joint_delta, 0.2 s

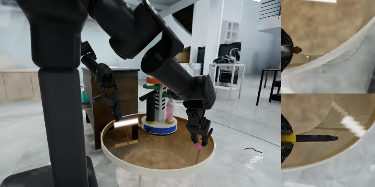R joints -32 -31 49 -53 -34 28 16, 517 -286 22, 45 24 -86, 47 -88 0, 19. L joints -28 51 -83 -99 -67 -3 -41, 269 157 19, 21 -19 -96, -26 93 -24, 13. Camera -2 -698 377, 44 87 -21, 89 -45 1

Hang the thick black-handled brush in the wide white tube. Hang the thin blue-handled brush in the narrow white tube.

R504491498481493511495486 L500506501490501501496487
